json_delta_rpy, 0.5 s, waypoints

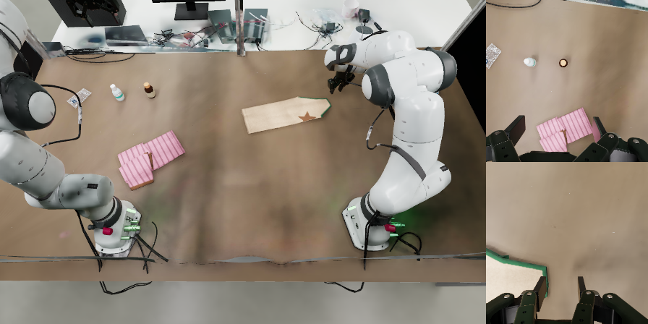R 632 -494 62, 0 1 -100, 31 -95 -1, 44. L 574 470 500, 6 -3 -100, 11 -99 4, 88. Camera -267 -25 1099, 43 1 -90, -1 -100 -2

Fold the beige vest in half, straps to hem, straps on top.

{"right": {"position": {"x": -34.5, "y": 29.4, "z": -12.9}, "rotation": {"roll": -7.0, "pitch": -2.1, "yaw": -2.7}}}
